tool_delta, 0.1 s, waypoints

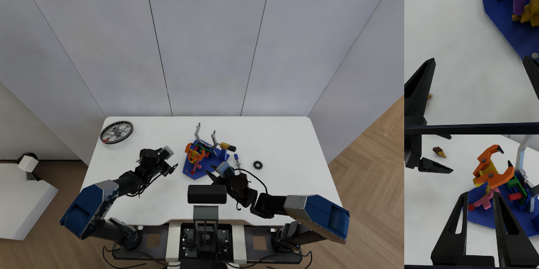R 26 758 356, -65 26 72, 74 0 67, 27. L -160 838 451, 37 59 72, 73 30 -62, 95. Camera 951, -1 82 57, 100 1 0

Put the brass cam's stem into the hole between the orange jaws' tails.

R500501500500501501501 L469472501502488522502
